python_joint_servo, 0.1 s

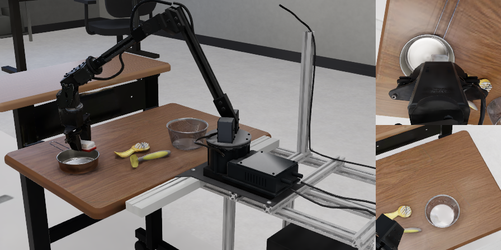R joints 29 26 7 -10 57 13, 329 153 58, 6 -14 -99, 35 -93 16, 30. Camera -619 798 524, 64 -69 -35, -73 -68 0
arm.servo_j([0.499, 0.454, 0.119, -0.179, 0.996, 0.234])
arm.gripper.move(0.030)

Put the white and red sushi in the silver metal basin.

arm.servo_j([0.526, 0.553, 0.077, -0.172, 0.972, 0.309])
arm.gripper.move(0.023)
